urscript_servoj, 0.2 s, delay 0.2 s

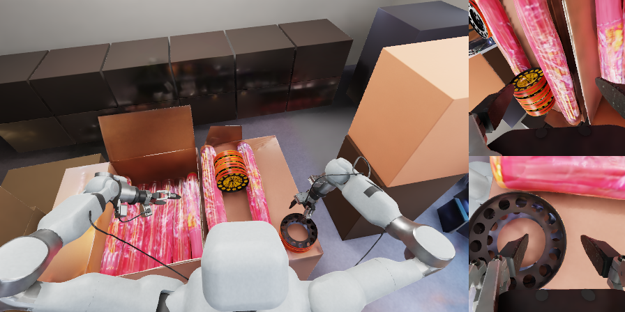R joints 34 18 -68 96 32 -7 -84, 391 -246 840, -14 46 -88, 97 26 -1, 72. L joints 67 40 -14 -105 46 -45 -35, 418 283 955, 30 -64 -71, 15 77 -62, 100. Camera -117 3 1839, 66 1 -75, -2 -100 -3
servoj([0.5889, 0.3154, -1.1827, 1.6773, 0.5636, -0.1294, -1.4637]) # right
rq_move(73) # right
servoj([1.1643, 0.6986, -0.2489, -1.8318, 0.8100, -0.7925, -0.6065]) # left
rq_move(2) # left

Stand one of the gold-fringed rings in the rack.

servoj([0.5613, 0.3218, -1.1980, 1.6639, 0.5584, -0.0994, -1.4335]) # right
rq_move(72) # right
rq_move(1) # left
